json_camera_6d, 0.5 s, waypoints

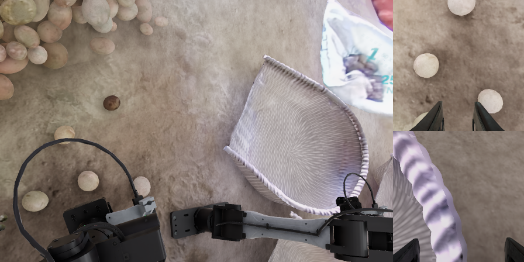R 508 271 1051, 10 -11 99, 22 97 8, 73. L -175 161 552, -21 -1 98, 31 95 7, 25. Camera 721, 58 -14 -80
{"right": {"position": [0.508, 0.271, 1.051], "rotation": [0.970, -0.210, -0.126, 0.221, 0.972, 0.084], "gripper": 0.073}, "left": {"position": [-0.175, 0.161, 0.552], "rotation": [0.928, -0.319, 0.193, 0.311, 0.948, 0.071], "gripper": 0.025}}

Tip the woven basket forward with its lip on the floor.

{"right": {"position": [0.494, 0.268, 1.066], "rotation": [0.975, -0.200, -0.094, 0.208, 0.974, 0.085], "gripper": 0.068}, "left": {"position": [-0.175, 0.161, 0.552], "rotation": [0.928, -0.320, 0.192, 0.312, 0.947, 0.072], "gripper": 0.024}}
